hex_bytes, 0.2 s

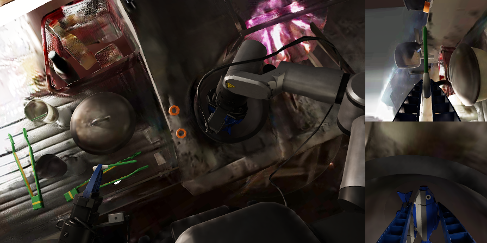R 118 971 217, -11 97 -22, -86 2 51, 46. L -233 885 50, 26 -1 96, 1 100 0, 13. Camera 1001, 0 98 20, 100 0 0

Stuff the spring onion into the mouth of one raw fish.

8DA81A5A77F483583CFD5800800800800800800FFF
